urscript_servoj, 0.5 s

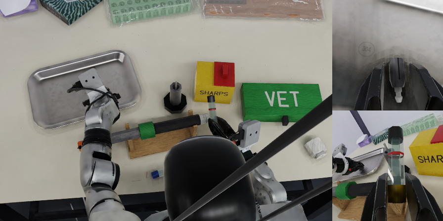R joints 7 -14 5 -34 40 22 7, 292 -87 114, 91 42 -3, 37 -83 -42, 18. L joints -61 26 -16 52 -59 31 27, 462 205 21, 73 16 -66, 35 -92 16, 27. Camera -104 74 908, 48 -5 -87, -11 -99 0
servoj([0.1211, -0.2371, 0.0837, -0.5891, 0.7004, 0.3760, 0.1154]) # right
rq_move(199) # right
servoj([-1.0588, 0.4454, -0.2795, 0.9008, -1.0302, 0.5347, 0.4798]) # left
rq_move(169) # left

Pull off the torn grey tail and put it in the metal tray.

rq_move(255) # right
servoj([-0.9869, 0.5002, -0.2171, 0.6074, -1.1354, 0.6864, 0.6773]) # left
